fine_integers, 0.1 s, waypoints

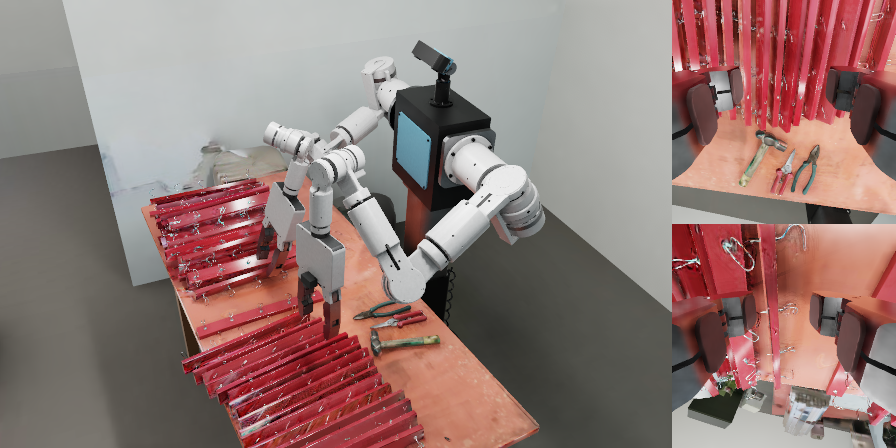R 551 -61 76, 29 -10 -95, -12 98 -14, 70. L 512 351 174, 4 3 -100, 26 -97 -2, 102. Camera 871 1474 1298, -28 -78 -56, -94 34 0
55130,-6051,7588,-1986,28466,-1744,7020,51212,35084,17389,-30856,-4089,-747,10157

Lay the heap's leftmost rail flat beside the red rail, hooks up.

55118,-6093,6050,-2008,28500,-1897,6117,51095,34884,17322,-30951,-3988,-701,10110
